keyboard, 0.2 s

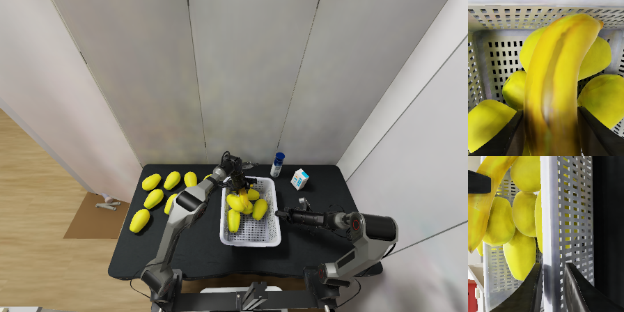R 227 873 391, -77 52 36, 55 83 -2, 14. L 62 860 500, 23 97 -4, 97 -23 2, 40. Camera 977, 2 76 64, 100 -3 0

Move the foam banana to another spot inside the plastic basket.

R> x9 L> x22
